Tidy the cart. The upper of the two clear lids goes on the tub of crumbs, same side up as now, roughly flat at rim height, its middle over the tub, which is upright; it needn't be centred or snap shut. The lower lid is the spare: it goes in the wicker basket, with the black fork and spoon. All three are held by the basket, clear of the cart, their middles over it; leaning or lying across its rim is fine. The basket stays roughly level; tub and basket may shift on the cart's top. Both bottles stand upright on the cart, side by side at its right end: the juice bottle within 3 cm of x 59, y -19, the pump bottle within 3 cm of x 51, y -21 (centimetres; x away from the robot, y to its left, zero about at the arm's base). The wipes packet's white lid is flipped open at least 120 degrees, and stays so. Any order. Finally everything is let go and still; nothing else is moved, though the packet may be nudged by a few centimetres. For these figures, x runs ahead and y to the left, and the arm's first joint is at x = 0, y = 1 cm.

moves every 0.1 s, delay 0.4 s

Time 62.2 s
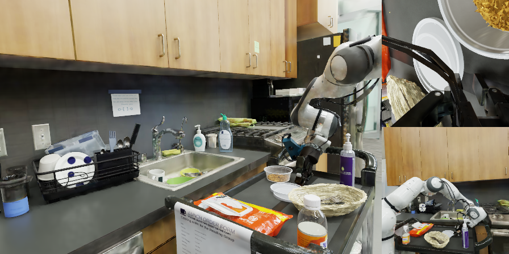C507 R601592474443564449551576540021e625480411

R497507506502502502500
R497507506502502502500
R497506506502502502500
R497507506502502502500
R498506506
R498506505
R498506505
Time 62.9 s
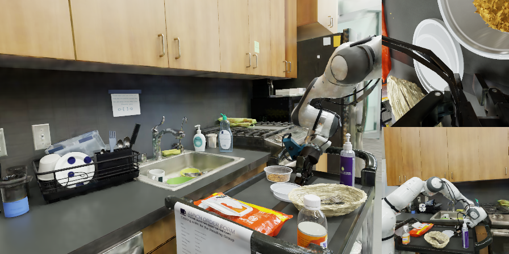C507 R601592475442564450550577540021e625480412

R498506505
R498506505
R498506505
R498506505
R498506505
R498506505
R498506505
R497504505
R496502506
R493500505
R492498504
R490499501
R490499499
R489499497
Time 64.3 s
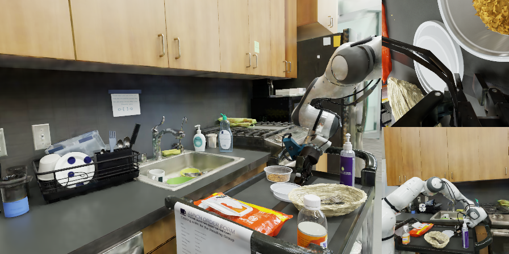C507 R600592475441564450550577540021e626480412

R489499495
R489499493
R489499492
R490499491
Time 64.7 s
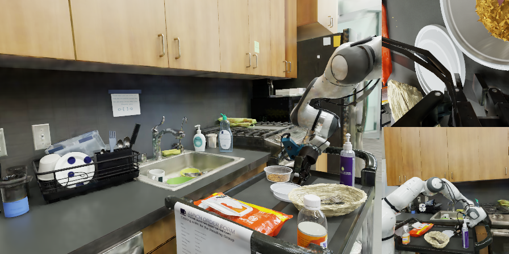C507 R599592475441564451549577540021e625480412

R490499490
R492499490500503499500
R494499490500503499500
R495499491500503499500
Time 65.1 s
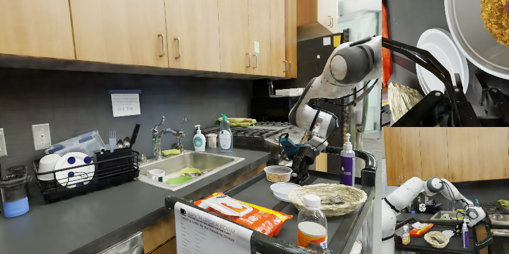C507 R597592475441564451549577541021e625480412

R496499491500503499500
R496499491
R496499491
R496499492
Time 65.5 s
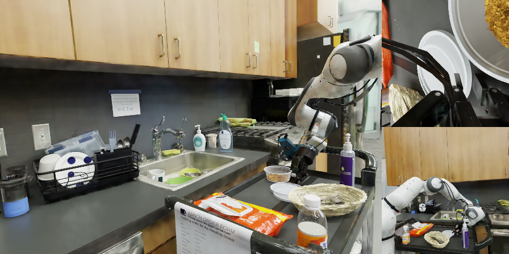C507 R596592475441564451549577541021e624480411

R496499492
R496499492
R497499492
R498499492
R499499493
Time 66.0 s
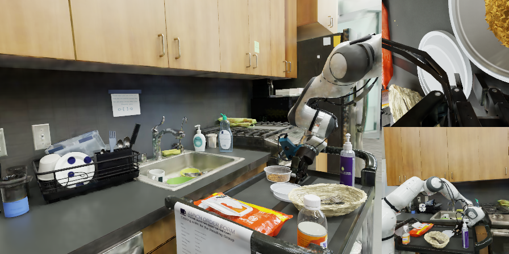C507 R595592475441564451549577541021e624479411

R499499494
R499499495
R499499495
R500499495
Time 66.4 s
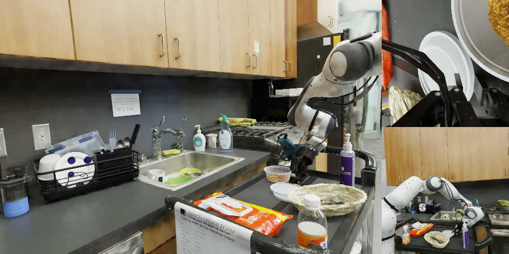C507 R595592474440564452550577541021e624478410

R500499495
R500499495
R500499495
R500499496
R500499497
R500499497
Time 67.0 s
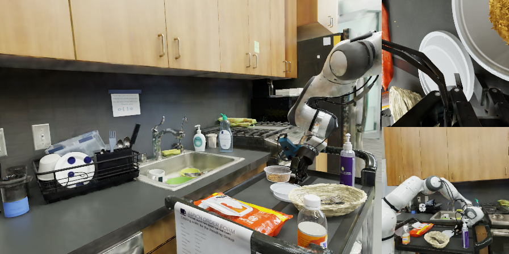C507 R595592474440564452550577541021e624478410

R500499497
R500499497
R500499497
R500499497
R500499497
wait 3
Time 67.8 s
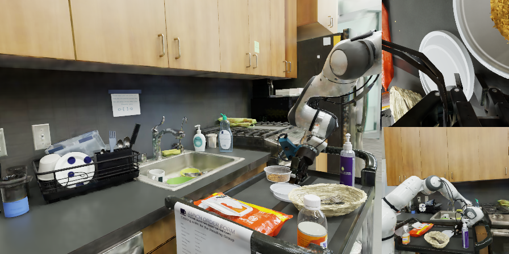C507 R594592473440564452550577541021e624477410

hold
R499497499
R498495498
R497489497499500500500
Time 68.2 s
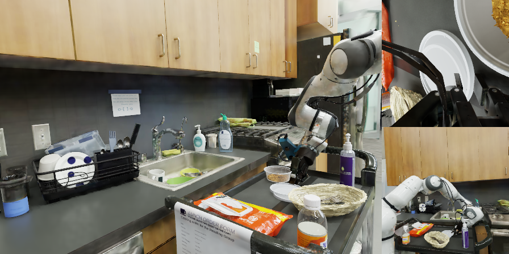C507 R594592473440564452550577540021e623477410

R496484497499500501500
R496478497498500502500
R496473498498500503500
R496470497498500504500
R496468496497499504500
R496471496497499504500
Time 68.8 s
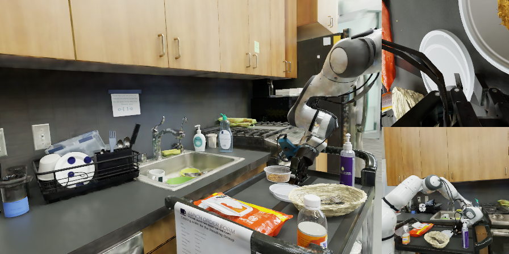C507 R593591472440564452550577539021e623476409

R497474497497500504500
R499479498498500504500
R500483498498500503500
R501485499498500503500
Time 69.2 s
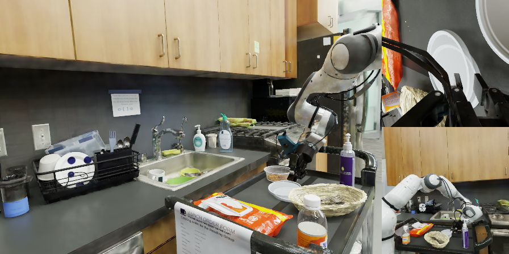C507 R592587471439563451549578539021e623474408

R501486500498500503500
R501486500498500503500
R501486501498500503500
R501486501499500503500
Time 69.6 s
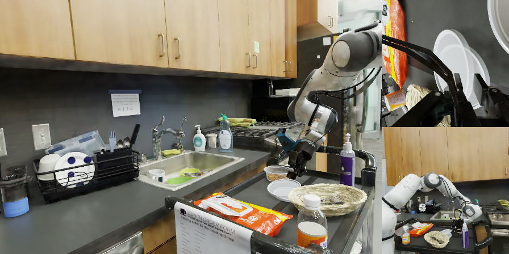C507 R591585470439562451549579538021e623473407

R501486501499500503500
R501486501499500503500
R501486501499500503500
R501486501499500503500
R501487502
R501490502
R500495502
R499499502
R498500501
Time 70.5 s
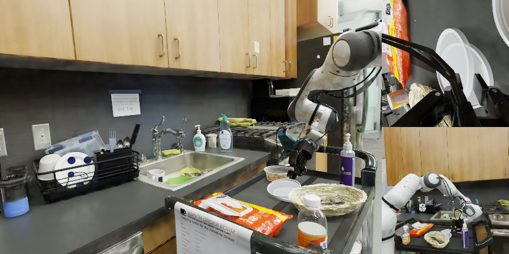C507 R591583470438560450548580537021e624472407

R499501501
hold
hold
hold
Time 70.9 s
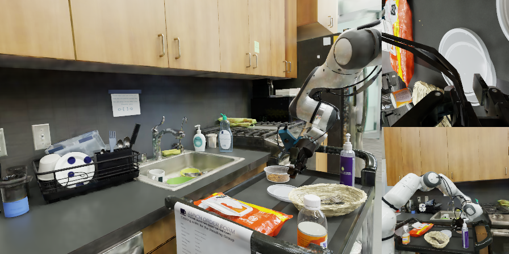C507 R592581470437560450547580537021e625471407

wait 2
R499501502
R499501502
R499494502
R500487502
R497477501500491499500
R494468500500484499500
R490473498501470498500
R487483497503459496500
R485496497504451496500
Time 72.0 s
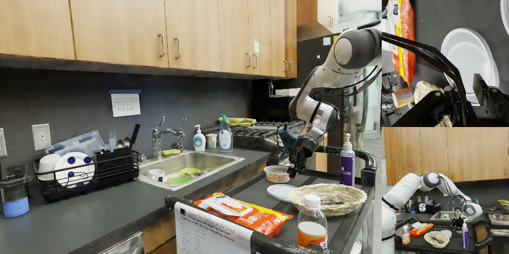C507 R591579470437559449546581537021e624471407

R483507499504447496500
R483513502503446497500
R485515504503446497500
R487514506503446498500
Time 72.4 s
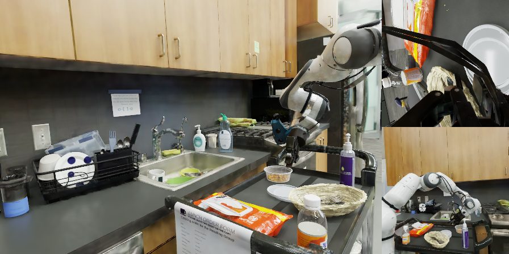C507 R587568467451558435534581548021e622473407

R487512507504447499500
R486509507504447499500
R484507507504447500500
R483504506504446500500
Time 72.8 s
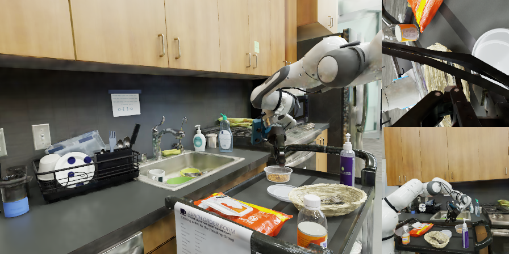C507 R581567463490560421506580560021e612485411

R482502504503446500500
R482500504503445500500
R484498502502444500500
R487496498501445500500
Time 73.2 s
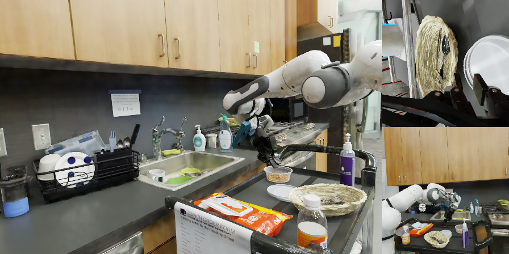C507 R576568463530563428474578557021e599497410

R489495495500446500500
R495510493499456500500
R501526492498465500500
R508539494498477500500
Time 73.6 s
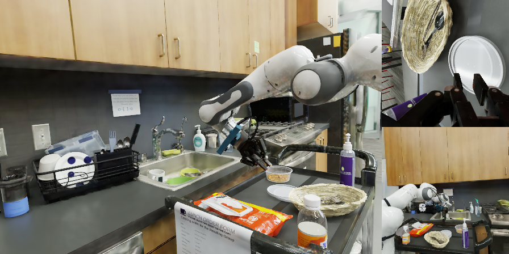C507 R568569464561566456447575539021e587492401

R511547498499486500500
R510543501499491500500
R507538504500494500500
R503529507501495500500
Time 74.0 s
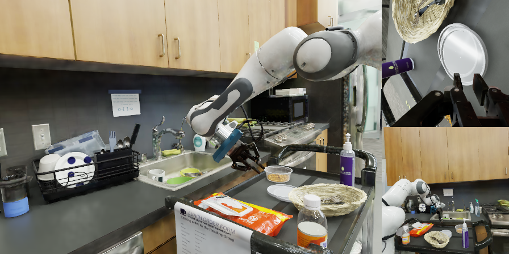C507 R562573463573566483436575516021e582480391

R501523508501495499500
R499518508502496499500
R498515508502496499500
R498513509502496500500
